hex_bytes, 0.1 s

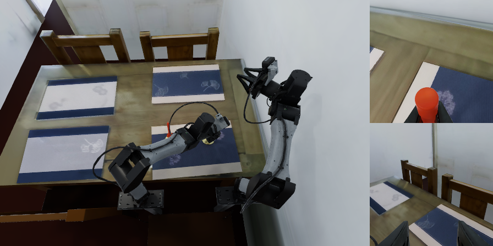R 215 555 511, -74 4 67, 68 2 74, 42. L 154 825 437, 64 55 53, 49 23 -84, 11. Camera 1004, 0 88 48, 100 0 0

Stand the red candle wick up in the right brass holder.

80080080080080080094C8667F27C1800800800FFF
